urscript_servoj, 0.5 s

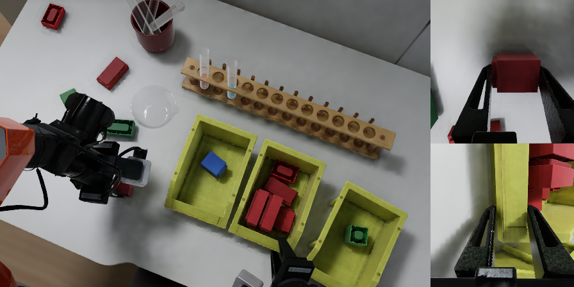R joints 46 124 -20 -73 -13 -62, 285 -44 43, 66 46 -59, 66 3 75, 27. L joints -3 111 -41 9 -20 72, 274 265 28, 10 -33 -94, -96 -28 0, 41. Camera 178 29 937, 25 12 -96, 42 -91 0
servoj([0.8077, 2.1616, -0.3449, -1.2681, -0.2226, -1.0850]) # right
rq_move(184) # right
servoj([-0.0449, 1.9410, -0.7158, 0.1607, -0.3493, 1.2533]) # left
rq_move(147) # left

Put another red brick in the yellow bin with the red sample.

rq_move(218) # right
servoj([-0.0431, 1.7980, -0.8762, 0.4575, -0.3504, 1.2709]) # left
rq_move(174) # left
